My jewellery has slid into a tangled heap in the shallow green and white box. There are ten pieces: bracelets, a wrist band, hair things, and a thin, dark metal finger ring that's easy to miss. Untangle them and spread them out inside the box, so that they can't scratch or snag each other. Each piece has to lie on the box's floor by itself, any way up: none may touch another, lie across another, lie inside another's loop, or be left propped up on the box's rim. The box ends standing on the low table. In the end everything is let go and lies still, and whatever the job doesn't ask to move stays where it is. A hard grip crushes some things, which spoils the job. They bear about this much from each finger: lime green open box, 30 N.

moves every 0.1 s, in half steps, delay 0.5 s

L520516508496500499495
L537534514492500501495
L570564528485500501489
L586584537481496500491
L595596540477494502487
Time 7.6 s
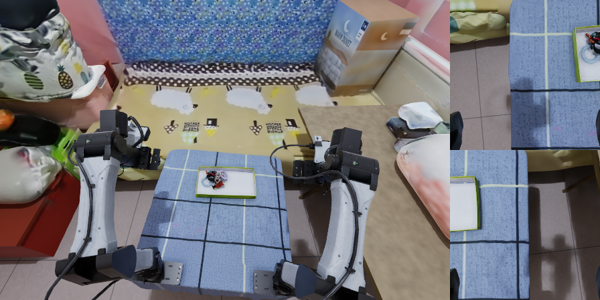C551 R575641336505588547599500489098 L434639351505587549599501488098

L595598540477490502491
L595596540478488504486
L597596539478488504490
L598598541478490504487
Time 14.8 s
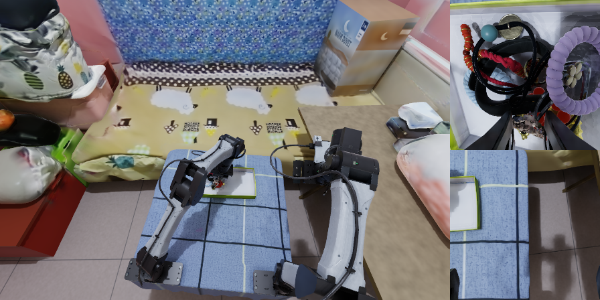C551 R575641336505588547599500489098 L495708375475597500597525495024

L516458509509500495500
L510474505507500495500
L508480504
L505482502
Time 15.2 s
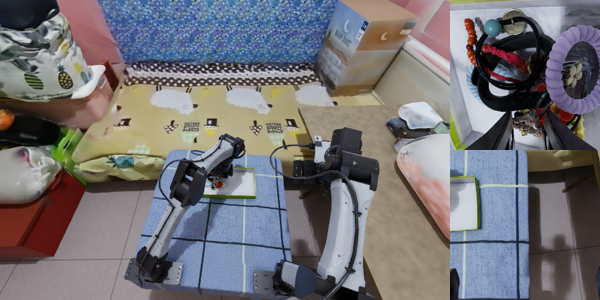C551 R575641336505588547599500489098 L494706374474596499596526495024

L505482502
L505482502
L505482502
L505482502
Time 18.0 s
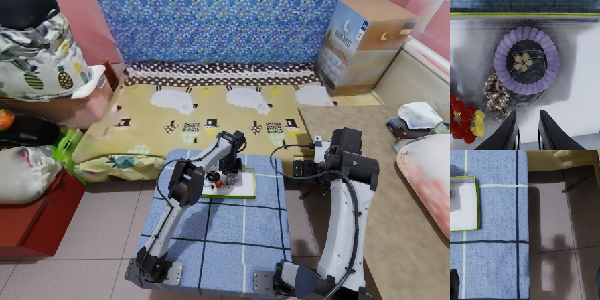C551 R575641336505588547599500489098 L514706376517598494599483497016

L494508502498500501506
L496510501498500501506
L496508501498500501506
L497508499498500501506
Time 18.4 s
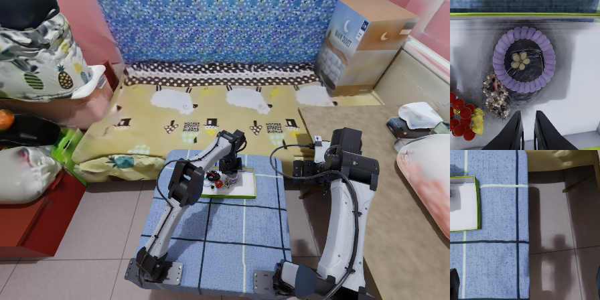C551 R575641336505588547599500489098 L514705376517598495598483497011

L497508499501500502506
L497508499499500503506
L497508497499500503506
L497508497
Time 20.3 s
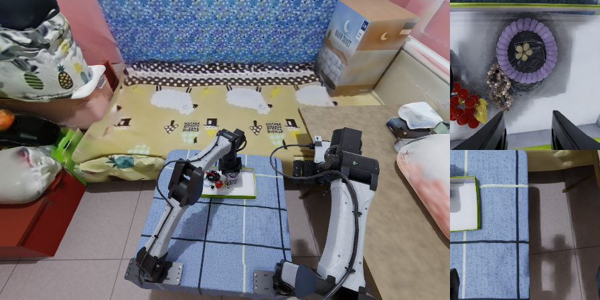C551 R575641336505588547599500489098 L513701375516598493599483496034

L507528502516632509495
L505528502518632508495
L499532496516632509491
L495508491517632505491
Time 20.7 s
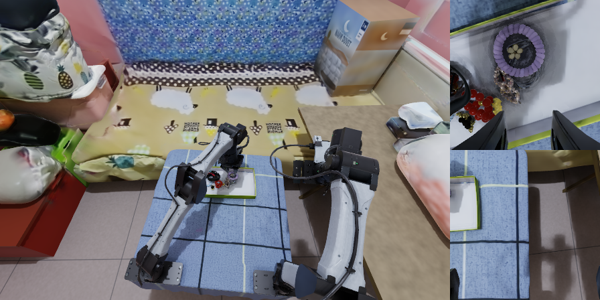C551 R575641336505588547599500489098 L513698377511599491591487461034

L499478496515596499494
L501466497510562498500
L503472497506532500500
L505482496504518501500
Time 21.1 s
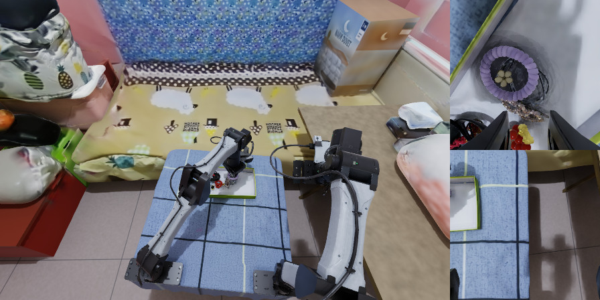C551 R575641336505588547599500489098 L515706378503600494552493415028

L505484496504512499500
L507484495504508499500
L505484496
L504486499
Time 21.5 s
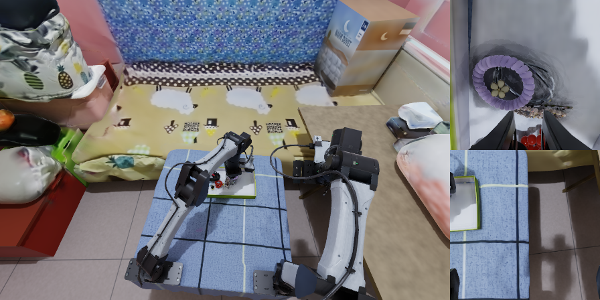C551 R575641336505588547599500489098 L515707378500600498511498401021

L502494499
hold
hold
hold
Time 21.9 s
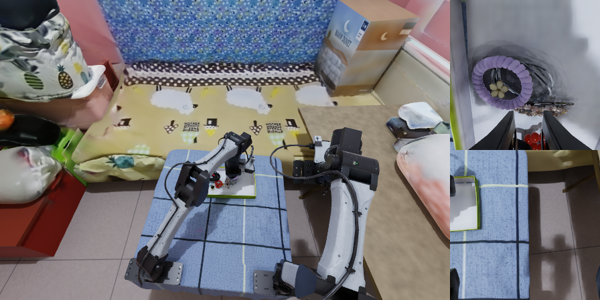C551 R575641336505588547599500489098 L515706378500600498505498400021

hold
hold
L501518504498512501500
L505534507497526503500
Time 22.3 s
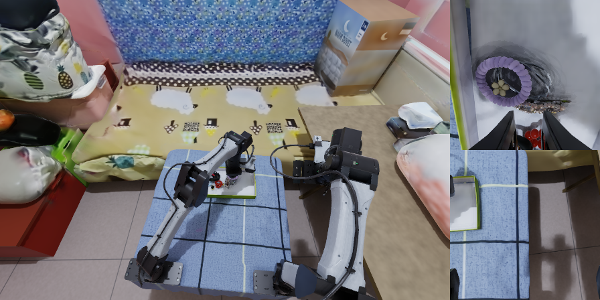C551 R575641336505588547599500489098 L516704377501600500504500400021

L505546507495524504500
L503556508493516505500
L502566506493510505500
L502570506493506505500
L498560501491504505500
L494556494490502508500
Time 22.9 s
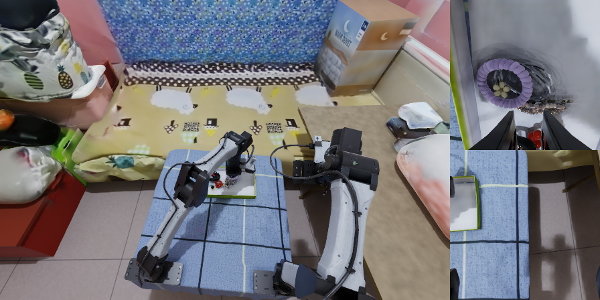C551 R575641336505588547599500489098 L516704378501600500498500400021

L494554494490500508500
L494550494490500508500
L494548494492500507500
L494548494491500505500
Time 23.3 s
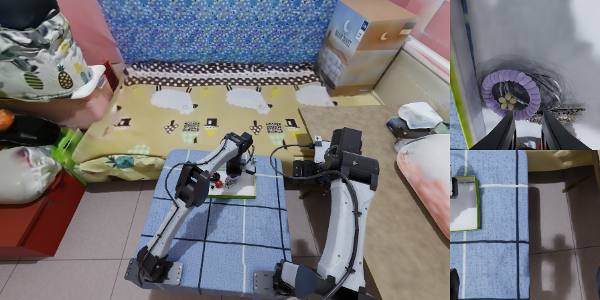C551 R575641336505588547599500489098 L517707379502600501493501400021

L496538495493500505500
L496526495495500504500
L497514499
hold
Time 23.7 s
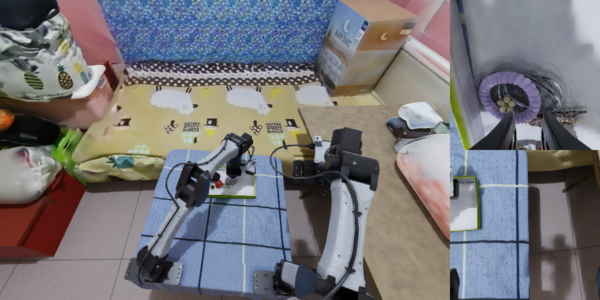C551 R575641336505588547599500489098 L517709379501600500493500400021

hold
hold
hold
L500500500500500500495
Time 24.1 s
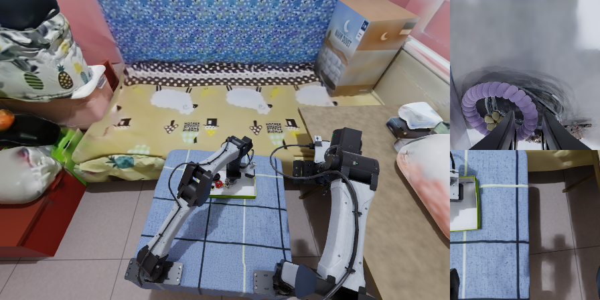C551 R575641336505588547599500489098 L517714378499600497493497400021

L501500502500500500495
L500498500500500500492
L501498502500500500493
L501498502499500498494
L503498503499500498495
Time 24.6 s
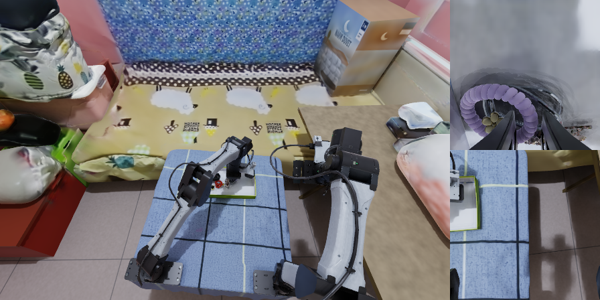C551 R575641336505588547599500489098 L517714378498600497493497400020

L503498501499500498495
L502498499499500498495
L502498499500500500506
L499484498501500497500
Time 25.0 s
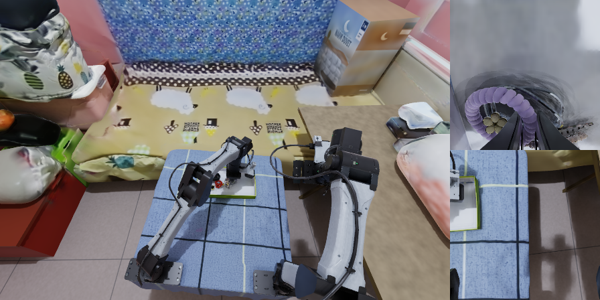C551 R575641336505588547599500489098 L517714379498600497493497400012

L500470500
L503456501505500496500
L506440504506500494500
L507446508508500493500
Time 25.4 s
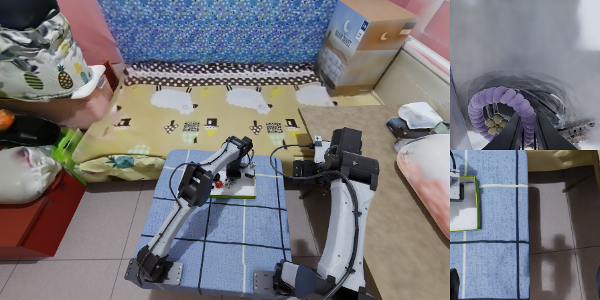C551 R575641336505588547599500489098 L517714379498600497493497400011

L510454509508500493500
L506464506506500494500
L506464504506500494500
L506468504506500494500
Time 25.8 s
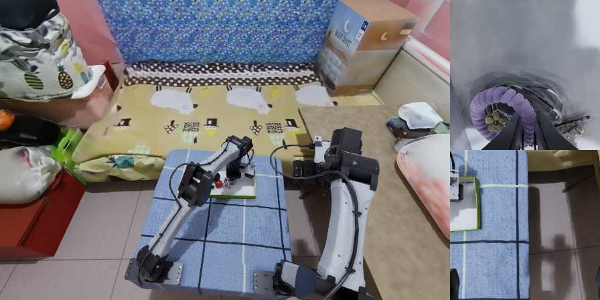C551 R575641336505588547599500489098 L516713378498600496493496400011

L505468502506500494500
L503470501505500496500
L503470501505500496500
L503476501
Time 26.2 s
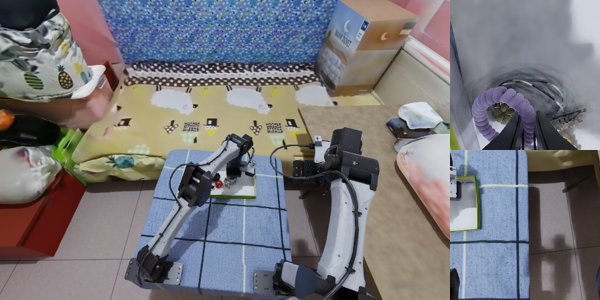C551 R575641336505588547599500489098 L517711379498600497493497400011

L500486500
L497496499
L497506497
L499508498
L499506498
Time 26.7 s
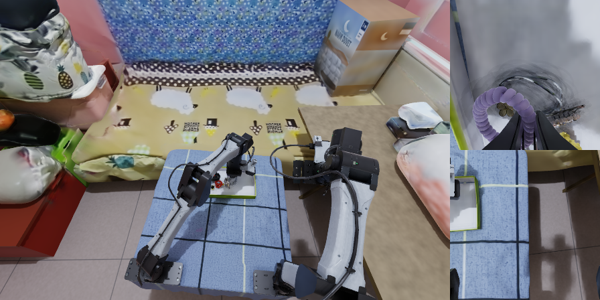C551 R575641336505588547599500489098 L517708379500600499493499400011

hold
hold
hold
hold
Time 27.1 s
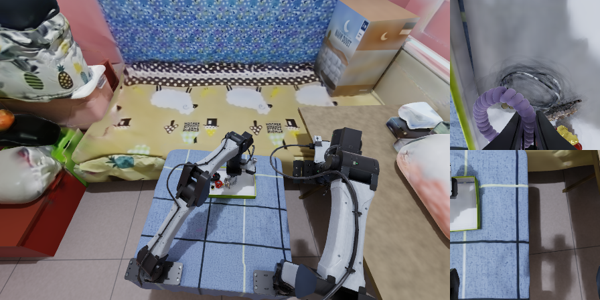C551 R575641336505588547599500489098 L517706379500600499493499400011

L530500500507500495500
L557498499512500493500
L585502493518500491500
L603508490522498490500
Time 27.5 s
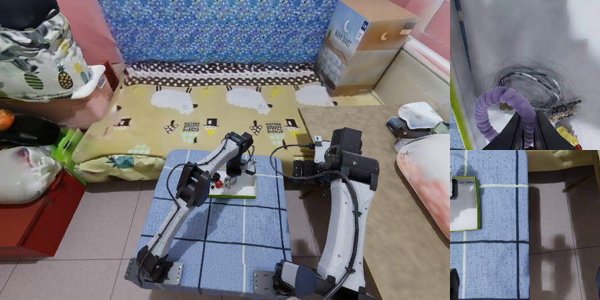C551 R575641336505588547599500489098 L517707379500600499493499400011

L582526496517496494500
L547544500509492501500
L517564507502492506500
L500580513497492510500
L495574508495494510500
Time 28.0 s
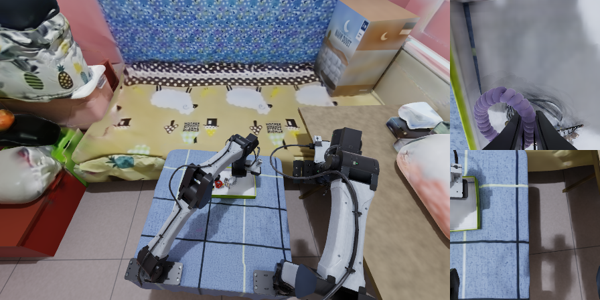C551 R575641336505588547599500489098 L526707379506600506491507401011

L493560505495494510500
L495542508498496507500
L496534508500496506500
L496534508500496506500
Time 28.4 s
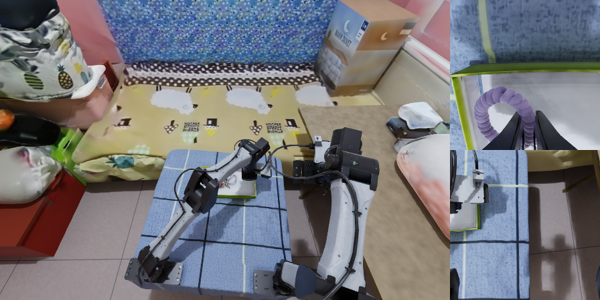C551 R575641336505588547599500489098 L536707377511599513491514401011

L496534508500496506500
L496530508499496504500
L498522505
L499508504
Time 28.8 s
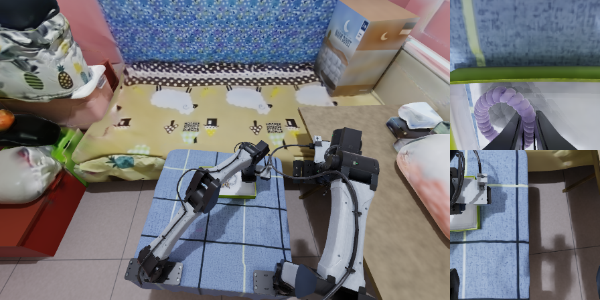C551 R575641336505588547599500489098 L536711377509599511491512401011

L498508501
L498508501
L497508499
L497506499
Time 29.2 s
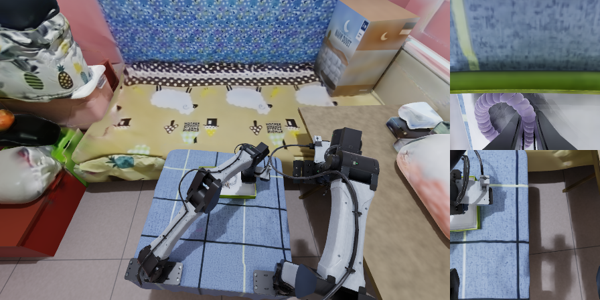C551 R575641336505588547599500489098 L536715377507599511492511401011

L497506499
L496506499
L497506499
L497504497
L497504499
L497504499
L497504499
L497504499
L497504499
L497504499
L497504499
L497504499
L497502499499500503514
L497502499499500503511
L500498500500500500506
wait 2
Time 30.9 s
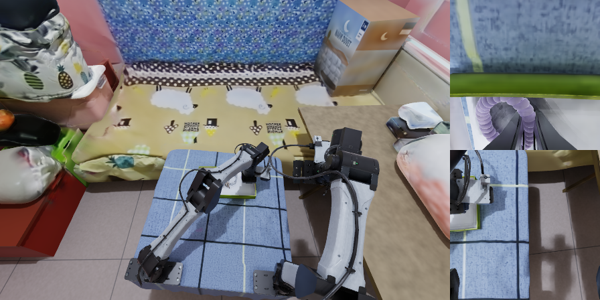C551 R575641336505588547599500489098 L536715378507599511493512401010

L499500496
L499472498503500497500
L499444498506500494500
L492426496507496491500
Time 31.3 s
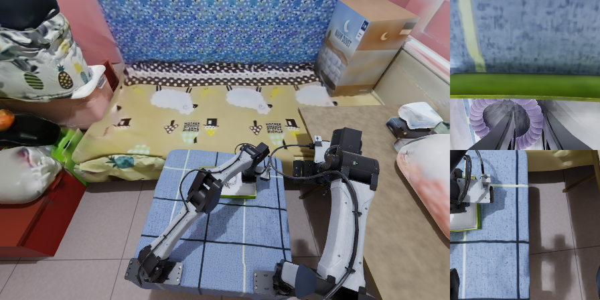C551 R575641336505588547599500489098 L536716378506599512493513401022

L491406499509494490500
L484404504505458490500
L479408514502422489500
L477414525503394484500
L478434533503380484500
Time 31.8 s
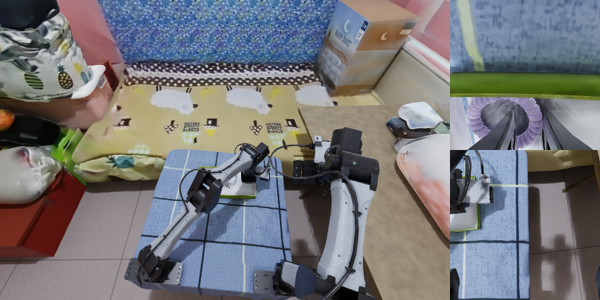C551 R575641336505588547599500489098 L535716378506599512493512401022

L466466525495374485500
L466484523494372483500
L466484517495372481500
L464478507493372479500
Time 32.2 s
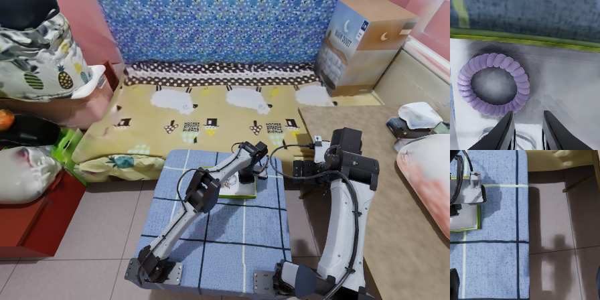C551 R575641336505588547599500489098 L530710375501600507512507401022

L483448506501408480500
L504420511510444481500
L517414513515472482500
L519424510515486484500
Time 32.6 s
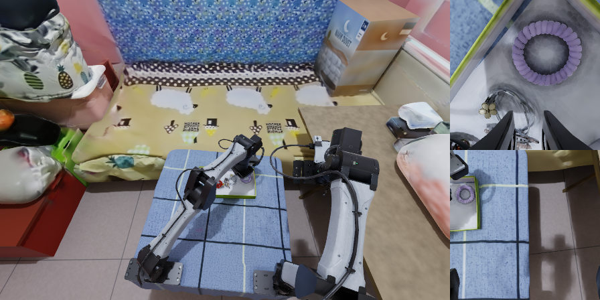C551 R575641336505588547599500489098 L522709378499600504567504425022

L517430511514494486500
L514430510514496486500
L514436510512498487500
L511452507509500490500
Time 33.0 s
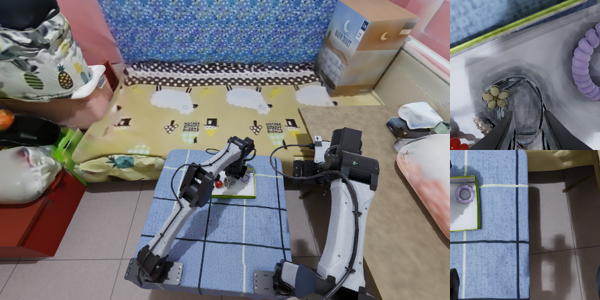C551 R575641336505588547599500489098 L516714377499600498592501461022

L505476502505502496500
hold
L502506499
L500506500
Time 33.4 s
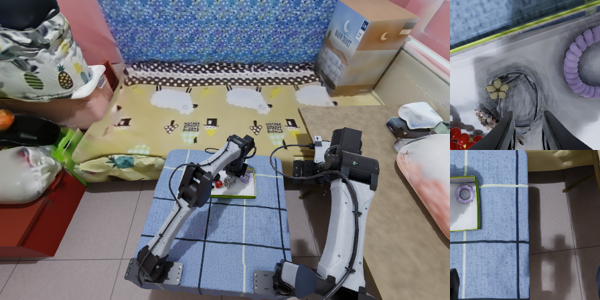C551 R575641336505588547599500489098 L517709378502600502594499465022

L500506500
L500506500
L500506500
L500506500
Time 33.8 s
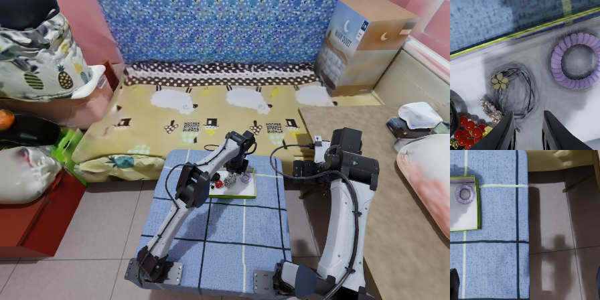C551 R575641336505588547599500489098 L518704379506600505594497465022

L498506501
L498506501
L500506500
L500504500
L500504500
L500504500
L500504500
L500504500
L500504500
L504526499496488501500
L509548497496478501500
L508560499494478502500
L501568491489482506500
L500568487486488509500
L500562489488492509500
L504540494493494505500
L505516496
L508500499
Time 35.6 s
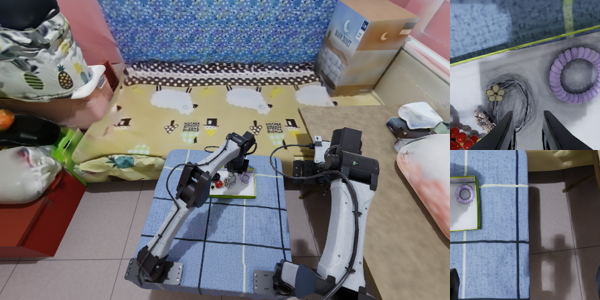C551 R575641336505588547599500489098 L519707380506600506596496471022

L508498499
L508500497
L505502496
L505504496
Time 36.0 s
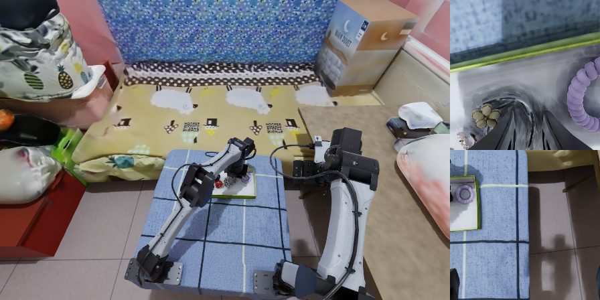C551 R575641336505588547599500489098 L518716379502600501597498474022

L503504497
hold
hold
hold
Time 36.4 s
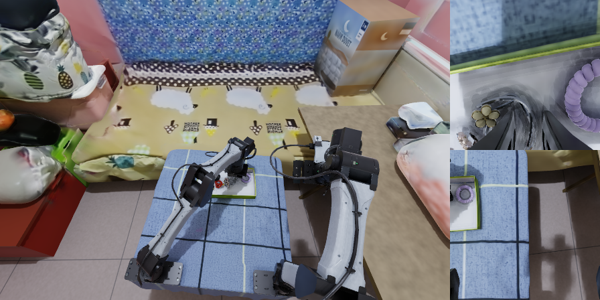C551 R575641336505588547599500489098 L518716379503600502597498475022

hold
hold
hold
hold
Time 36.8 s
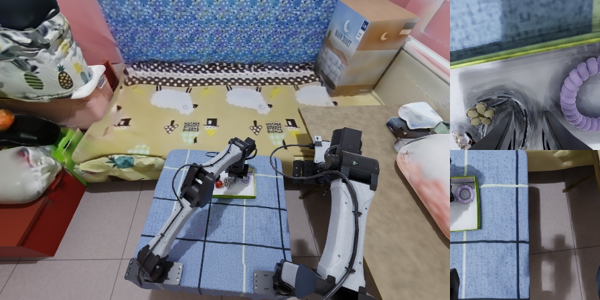C551 R575641336505588547599500489098 L519716379503600502597498476022

L500500500500502500495
L500500500500502500495
L500500500500502500491
L500500500500500500492
L500500500500500500494
L500500500500500500495
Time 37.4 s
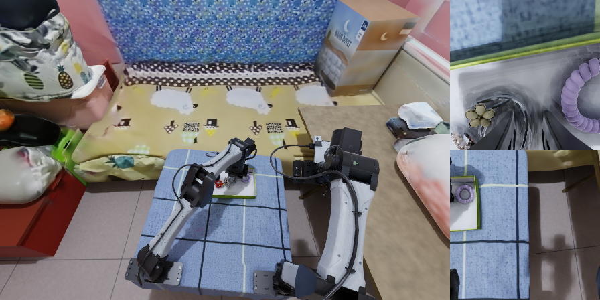C551 R575641336505588547599500489098 L519716379503600502597498476021

L500500500500500500495
hold
hold
hold
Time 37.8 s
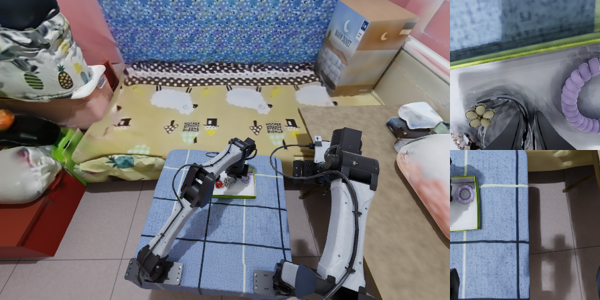C551 R575641336505588547599500489098 L519716379503600502597498476009

L498500501500500500506
L511494507505500496500
L521486511510500492500
L518486508508500493500
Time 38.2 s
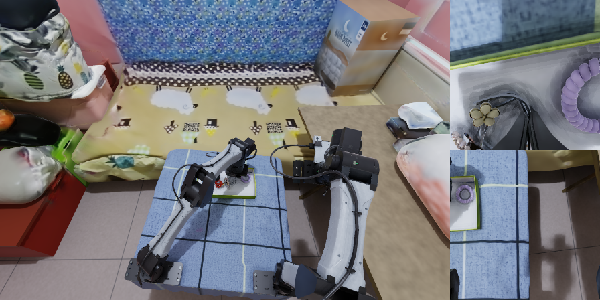C551 R575641336505588547599500489098 L519716379503600502597498476004

L511488502
L504488501
L503488501
L504488501
L504488501
L503488501
L502488499
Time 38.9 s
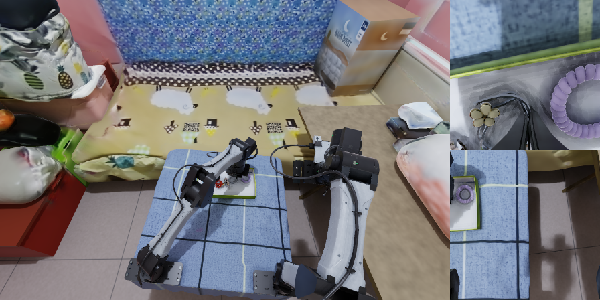C551 R575641336505588547599500489098 L521716380505600504597497475004

L502488499
L502488499
L502488499
L502490499
L502490499
L500490500
L499490503
L499492503
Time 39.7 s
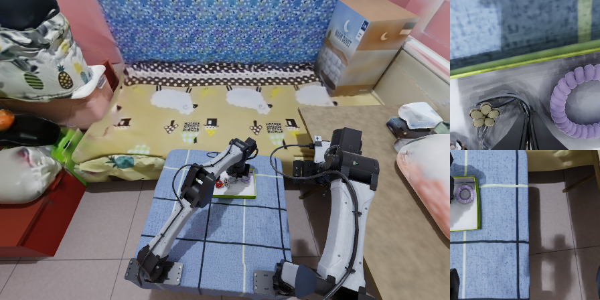C551 R575641336505588547599500489098 L521716380505600504597496475004

L499494503
L497496503
L499498503
L499498503
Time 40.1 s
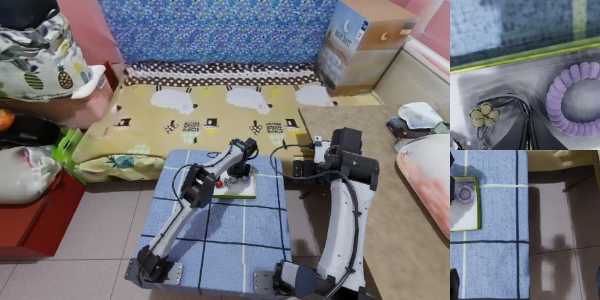C551 R575641336505588547599500489098 L521716380505600505597496475004

L499498503
L499498503
hold
L496504518504500499500
L493510534507500495500
L496510531507502495500
L492510524
L490512514
L493512509
L494512506
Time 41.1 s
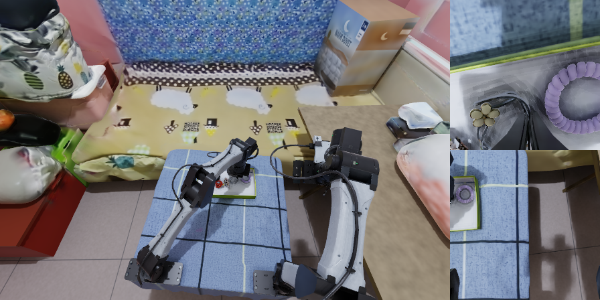C551 R575641336505588547599500489098 L522715380506600506597496475004

L494512506
L493512505
L492512503
L496512501
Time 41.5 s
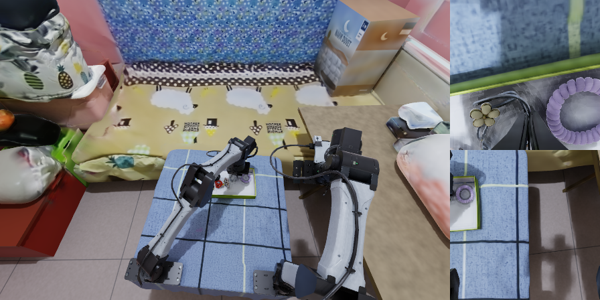C551 R575641336505588547599500489098 L522715383508599508597494475004

L497512499
L499512496
L499512496
L499512496
